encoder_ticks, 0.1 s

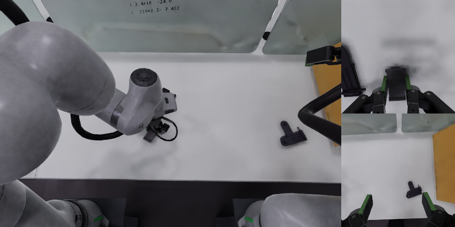R joints -4 -62 -8 -160 -3 126 -5, 351 -365 404, 48 1 -88, -1 -100 -1, 90. L joints -33 12 -2 -154 -1 163 -3, 326 80 18, -4 1 -100, -48 -88 1, 34. Camera 3 2 849, 43 1 -90, 0 -100 -1
2005,1341,1962,230,2018,3484,1989,90,1675,2184,2030,297,2035,3908,2017,34

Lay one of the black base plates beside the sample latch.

2005,1341,1962,230,2018,3484,1989,90,1665,2185,2048,299,2054,3934,1990,0
